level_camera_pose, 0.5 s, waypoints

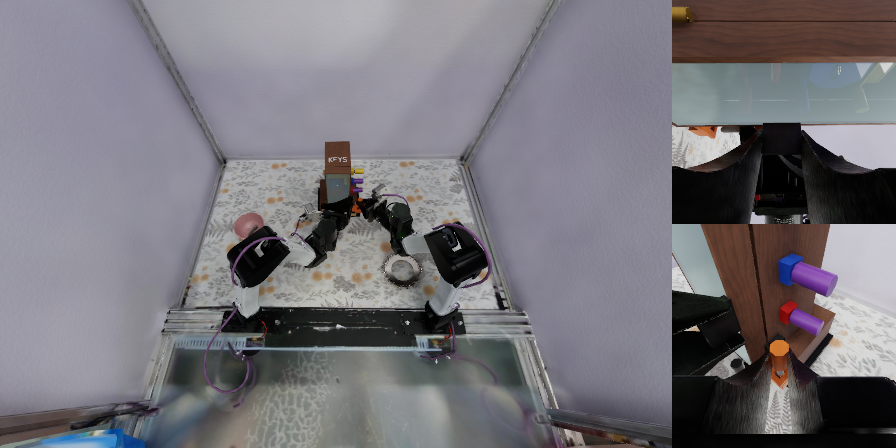R 77 816 579, -64 1 77, 77 0 64, 17. L 32 782 557, 23 -2 97, 0 -100 -2, 36. Camera 957, -2 86 51, 100 2 0
R519704395436501577577500564017 L508695389523498597500400498036

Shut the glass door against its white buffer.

R518704396436500577577499564000 L506696391519498598500400498031
